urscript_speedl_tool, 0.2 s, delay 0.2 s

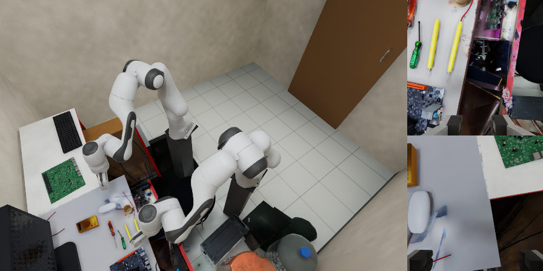R -547 1068 488, -13 99 -5, -37 0 93, 78. L -246 1088 208, -12 99 -4, 75 12 65, 27. Camera 1429, 0 81 59, 100 0 0

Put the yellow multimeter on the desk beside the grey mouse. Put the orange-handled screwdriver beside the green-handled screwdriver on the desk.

speedl(in_tool([0.000, 0.000, 0.000, 0.00, 0.00, 0.00]), a=5) # right
rq_move(0) # right
speedl(in_tool([0.002, -0.003, -0.002, 0.00, 0.00, 0.00]), a=5) # left
rq_move(167) # left
